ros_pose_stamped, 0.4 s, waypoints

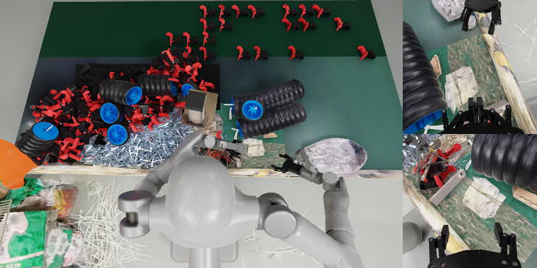R 244 -386 131, 48 68 -56, 75 -65 -15, 71. L 292 -193 175, -1 -77 -64, -97 17 -19, 5. Camera 31 0 1281, 30 2 -95, 1 -100 -1
right_pose: {position: {x: 0.2436, y: -0.3855, z: 0.1309}, orientation: {x: -0.816, y: -0.336, z: -0.397, w: 0.253}}
right_gripper: {position: 0.0706}
left_pose: {position: {x: 0.2921, y: -0.1928, z: 0.1749}, orientation: {x: 0.550, y: -0.719, z: 0.334, w: 0.262}}
left_gripper: {position: 0.0050}

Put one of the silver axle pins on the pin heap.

right_pose: {position: {x: 0.2433, y: -0.3860, z: 0.1311}, orientation: {x: -0.816, y: -0.336, z: -0.396, w: 0.253}}
left_pose: {position: {x: 0.2951, y: -0.1914, z: 0.1808}, orientation: {x: 0.548, y: -0.721, z: 0.337, w: 0.257}}
left_gripper: {position: 0.0000}
